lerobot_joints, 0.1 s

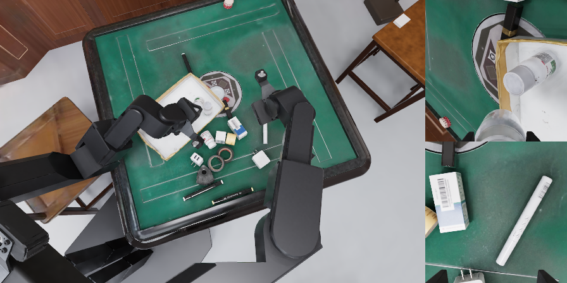R joints -82 23 94 -45 -82 39 62, 615 -154 189, 12 24 -96, 88 -47 -1, 51. L joints 33 5 -20 98 -27 -86 -65, 493 16 175, 67 -11 -73, -69 26 -68, 30. Camera 292 -211 926, 20 16 -97, 60 -80 -1
{"right_j1.pos": -81.9, "right_j2.pos": 23.3, "right_j3.pos": 93.7, "right_j4.pos": -44.7, "right_j5.pos": -82.2, "right_j6.pos": 39.0, "right_j7.pos": 62.2, "right_grip.pos": 51, "left_j1.pos": 32.9, "left_j2.pos": 5.1, "left_j3.pos": -20.2, "left_j4.pos": 98.1, "left_j5.pos": -27.0, "left_j6.pos": -86.2, "left_j7.pos": -64.6, "left_grip.pos": 30}

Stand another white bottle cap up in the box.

{"right_j1.pos": -81.9, "right_j2.pos": 18.7, "right_j3.pos": 94.4, "right_j4.pos": -29.0, "right_j5.pos": -80.4, "right_j6.pos": 49.9, "right_j7.pos": 59.3, "right_grip.pos": 52, "left_j1.pos": 36.2, "left_j2.pos": 6.0, "left_j3.pos": -14.6, "left_j4.pos": 91.5, "left_j5.pos": -21.4, "left_j6.pos": -87.2, "left_j7.pos": -68.6, "left_grip.pos": 25}
